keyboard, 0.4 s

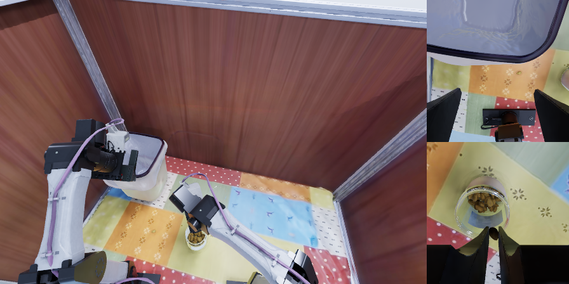R -34 712 231, -11 92 37, 94 -2 35, 11. L -303 559 339, 5 87 49, 100 0 -9, 87. Camera 871, 2 74 67, 100 -3 0

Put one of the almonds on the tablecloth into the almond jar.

R> a8 f58 s1 k1 l1 x11
